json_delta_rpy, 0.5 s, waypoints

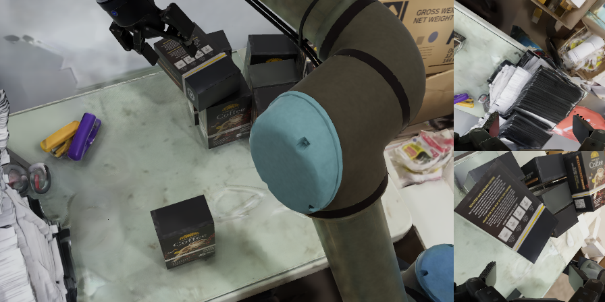R 582 -256 281, -47 -19 -86, -82 -27 51, 88. L 374 271 428, 51 0 -86, -1 100 -1, 88. Camera 137 195 1007, 30 -41 -86, -81 -59 0

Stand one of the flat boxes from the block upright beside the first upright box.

{"right": {"position": {"x": 0.1, "y": -16.3, "z": -84.0}, "rotation": {"roll": 0.6, "pitch": 39.3, "yaw": 26.2}}}
